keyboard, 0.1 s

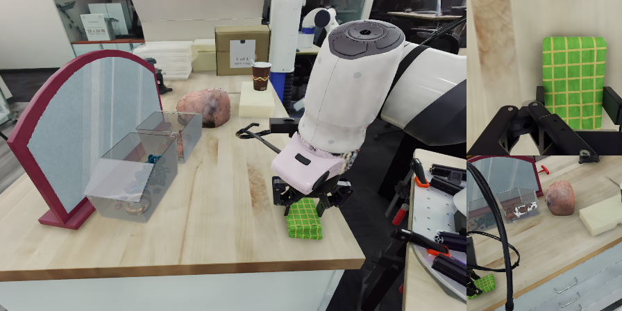R 139 367 333, 2 98 21, 100 0 -7, 63. Camera 393, -1 56 83, 100 1 0

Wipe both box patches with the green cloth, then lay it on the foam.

> r2 w5 x40
